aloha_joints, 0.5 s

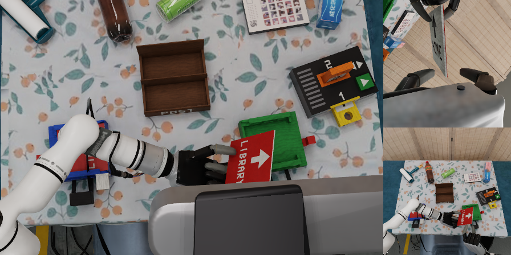R joints 2 -115 11 -61 29 -111 102, 238 -138 262, 99 4 -10, 4 68 73, 39, tips -9 73 129, -8 134 136, -14 92 79, -32 91 75, -51 96 71. L joints -55 -110 -65 -49 -128 71 77, 322 -107 184, 32 -88 36, -45 -47 -75, 3, tips -4 82 131, -2 112 137, 8 87 85, 26 89 81, 44 95 78. Camera 203 -7 1102, 19 -1 -98, -8 -100 0
[-0.968, -1.916, -1.139, -0.863, -2.230, 1.234, 1.337, 0.03, -0.004, 0.082, 0.131, -0.002, 0.112, 0.137, 0.008, 0.087, 0.085, 0.026, 0.089, 0.081, 0.044, 0.095, 0.078, 0.028, -1.999, 0.185, -1.061, 0.501, -1.931, 1.781, 0.41, -0.009, 0.073, 0.129, -0.008, 0.134, 0.136, -0.014, 0.092, 0.079, -0.032, 0.091, 0.075, -0.051, 0.096, 0.071]

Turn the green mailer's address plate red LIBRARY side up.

[-0.969, -1.781, -1.035, -1.106, -2.071, 1.052, 1.068, 0.00, -0.004, 0.082, 0.131, -0.002, 0.112, 0.137, 0.008, 0.087, 0.085, 0.026, 0.089, 0.081, 0.044, 0.095, 0.078, -0.108, -1.939, 0.162, -1.253, 0.710, -1.745, 1.912, 0.78, -0.008, 0.061, 0.130, -0.008, 0.146, 0.137, -0.014, 0.092, 0.079, -0.032, 0.091, 0.075, -0.051, 0.096, 0.071]
